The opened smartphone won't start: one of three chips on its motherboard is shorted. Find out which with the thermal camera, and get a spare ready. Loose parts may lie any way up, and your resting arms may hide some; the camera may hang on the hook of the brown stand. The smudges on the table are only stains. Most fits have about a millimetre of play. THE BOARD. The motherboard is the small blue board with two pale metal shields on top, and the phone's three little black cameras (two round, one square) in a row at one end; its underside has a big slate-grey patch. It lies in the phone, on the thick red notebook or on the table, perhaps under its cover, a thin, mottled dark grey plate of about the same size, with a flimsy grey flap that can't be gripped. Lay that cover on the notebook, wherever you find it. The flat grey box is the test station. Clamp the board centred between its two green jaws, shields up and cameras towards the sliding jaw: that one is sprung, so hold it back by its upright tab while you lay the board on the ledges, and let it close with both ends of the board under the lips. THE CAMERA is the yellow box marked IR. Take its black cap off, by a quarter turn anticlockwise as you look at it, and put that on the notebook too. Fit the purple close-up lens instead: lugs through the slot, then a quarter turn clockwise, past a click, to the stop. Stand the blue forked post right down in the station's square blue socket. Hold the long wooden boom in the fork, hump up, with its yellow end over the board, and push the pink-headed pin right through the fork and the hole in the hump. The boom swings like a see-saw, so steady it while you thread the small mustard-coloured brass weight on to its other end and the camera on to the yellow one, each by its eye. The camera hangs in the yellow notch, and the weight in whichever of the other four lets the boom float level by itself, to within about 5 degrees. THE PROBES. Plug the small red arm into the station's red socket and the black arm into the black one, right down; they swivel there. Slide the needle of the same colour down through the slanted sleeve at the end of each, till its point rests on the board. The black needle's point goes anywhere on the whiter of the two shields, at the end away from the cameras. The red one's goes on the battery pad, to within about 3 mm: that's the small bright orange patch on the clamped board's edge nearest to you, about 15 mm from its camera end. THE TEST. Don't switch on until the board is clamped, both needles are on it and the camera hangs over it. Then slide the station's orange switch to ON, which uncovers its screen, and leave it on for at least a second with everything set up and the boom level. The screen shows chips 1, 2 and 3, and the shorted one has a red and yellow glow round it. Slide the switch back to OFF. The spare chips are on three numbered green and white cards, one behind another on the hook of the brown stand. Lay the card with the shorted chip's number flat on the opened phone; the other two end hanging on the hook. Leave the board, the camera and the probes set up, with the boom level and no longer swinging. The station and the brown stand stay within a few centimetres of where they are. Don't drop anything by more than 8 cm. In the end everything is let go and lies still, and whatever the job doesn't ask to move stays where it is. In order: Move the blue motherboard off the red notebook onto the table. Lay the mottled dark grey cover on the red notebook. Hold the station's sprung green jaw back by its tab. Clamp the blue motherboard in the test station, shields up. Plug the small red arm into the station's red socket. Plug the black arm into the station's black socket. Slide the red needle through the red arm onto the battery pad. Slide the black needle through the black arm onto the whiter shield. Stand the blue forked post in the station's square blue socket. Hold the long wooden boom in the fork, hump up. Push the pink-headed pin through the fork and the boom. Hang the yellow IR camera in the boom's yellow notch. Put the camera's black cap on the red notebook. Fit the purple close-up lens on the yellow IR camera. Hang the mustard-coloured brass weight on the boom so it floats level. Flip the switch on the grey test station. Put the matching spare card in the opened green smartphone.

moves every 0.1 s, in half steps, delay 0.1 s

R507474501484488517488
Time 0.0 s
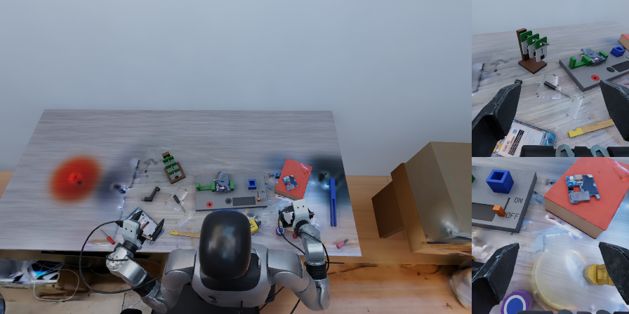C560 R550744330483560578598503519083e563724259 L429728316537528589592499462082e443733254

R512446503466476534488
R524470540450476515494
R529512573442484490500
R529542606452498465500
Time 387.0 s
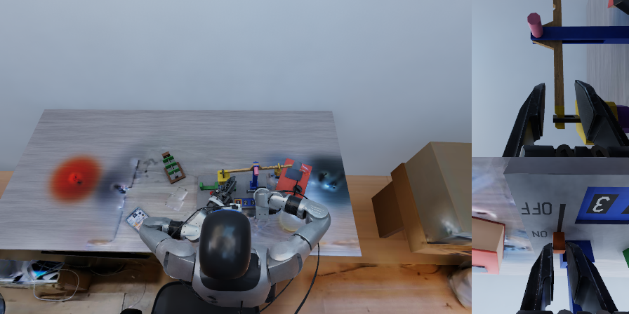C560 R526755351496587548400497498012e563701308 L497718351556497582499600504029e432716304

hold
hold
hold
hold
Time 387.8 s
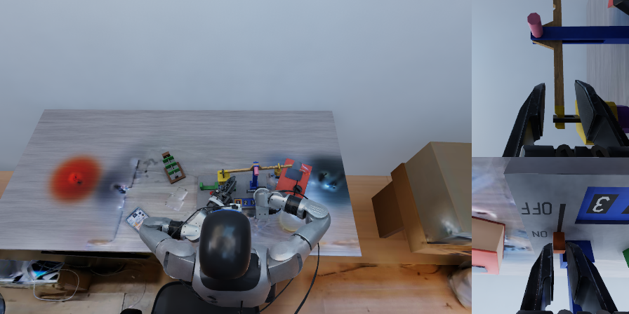C560 R526755351496588548400497498012e563701309 L497718351556497582499600504029e432716304

hold
R497500495
R497500490
R499500489
R499500485
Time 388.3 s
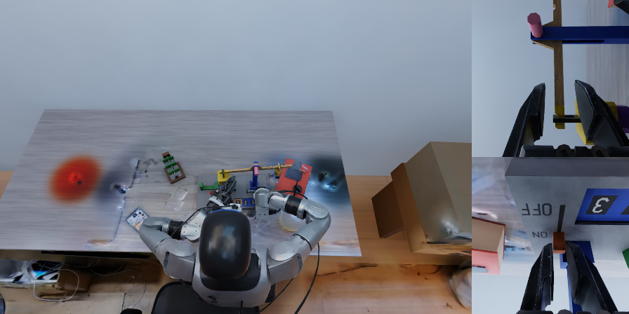C560 R526755350497588548400497498012e564701308 L497718351556497582499600504029e432716304

R498500483
R499500485
R500500487
R499500485
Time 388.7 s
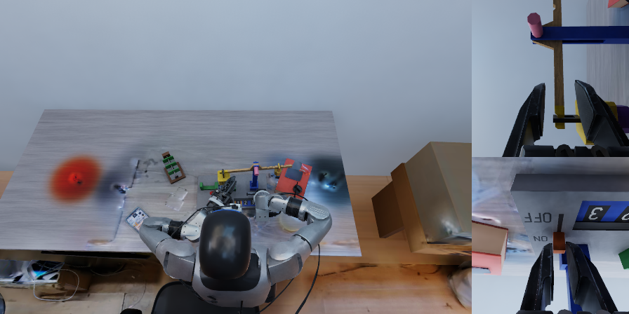C560 R526755348497588548400497498012e564701307 L497718351556497582499600504029e432716304

R500500487
R499500485
R500502482
R499500485
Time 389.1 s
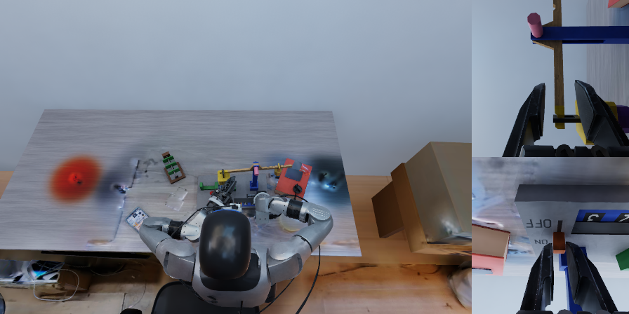C560 R526755346497588548400497498012e565702307 L497718351556497582499600504029e432716304

R499500485
R498502483
R499502485
R499502485
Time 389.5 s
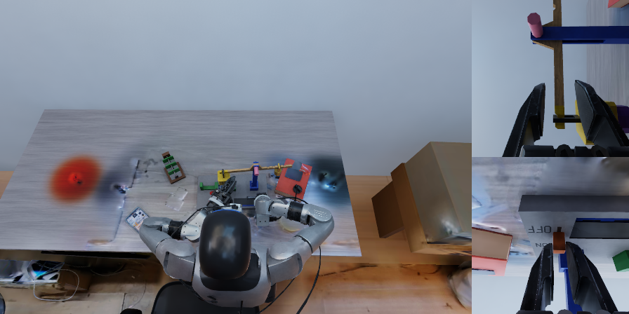C560 R526755343497588548400497498012e566702305 L497718351556497582499600504029e432716304

R500502482
R499500485
R499500489
R499502494
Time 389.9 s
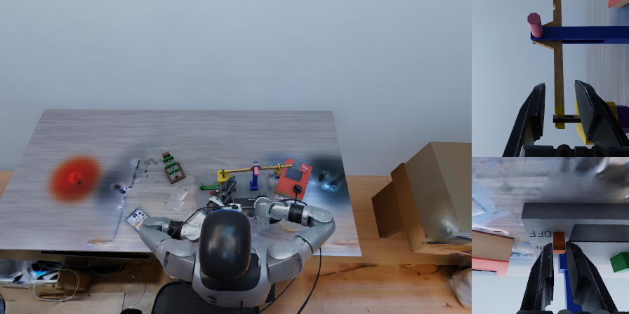C560 R526755341497588548400497498012e566702305 L497718351556497582499600504029e432716304

R500502496
R500500500
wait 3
R500500500500500500516
R500500500500500500516
R501500502500500500512
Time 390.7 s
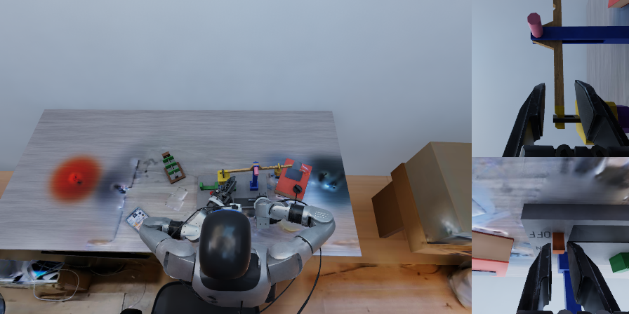C560 R526755341496588548400497498020e567702305 L497718351556497582499600504029e432716304

hold
hold
hold
hold
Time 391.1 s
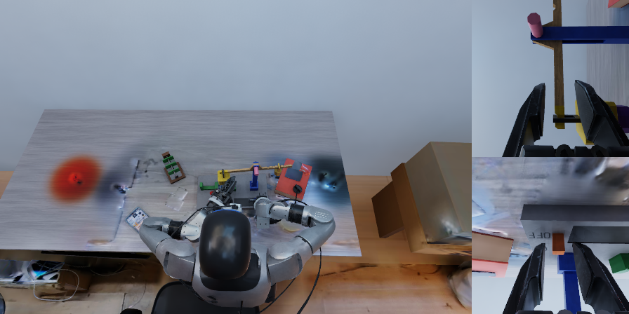C560 R526755341496588548400497497027e567702304 L497718351556497582499600504029e431717302

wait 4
R501482488 L469508482498488477539
R501464479 L438514463495476453539
R497452470 L416508461496468437525
R494450470 L415494468501466433506
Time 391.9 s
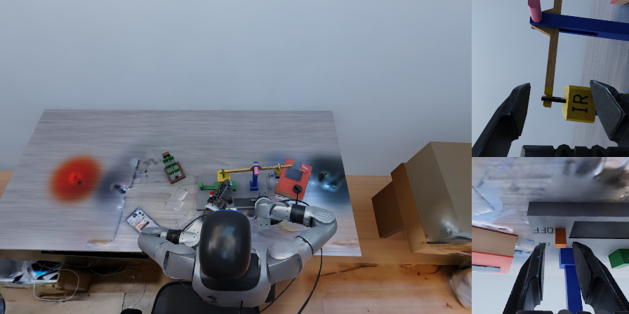C560 R527752339497588548400497498027e568701304 L490722346547492588516599501064e430721295

R494468478 L419490479500466431500e493532399
R495484489 L418490486500468431500e501524406
R498496496 L417490498500468431500
L418496504498468432500
